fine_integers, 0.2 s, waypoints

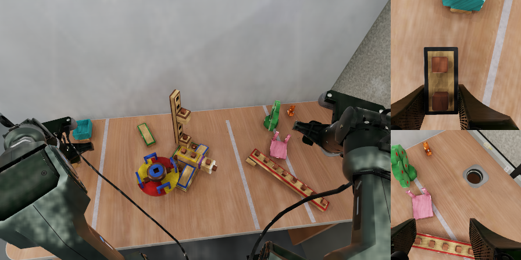R 244 -310 197, 45 -29 -85, -54 -84 0, 57. L 333 369 60, 26 6 -96, 24 -97 1, 31. Camera -31 33 657, 59 -6 -80, -10 -100 0
24366,-30989,19723,27614,-8195,7976,5707,33311,36851,5987,-30609,-3799,-4227,3108

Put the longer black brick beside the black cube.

24372,-30981,19695,27621,-8186,7975,5758,34788,30834,11435,-30381,-2302,-4945,0
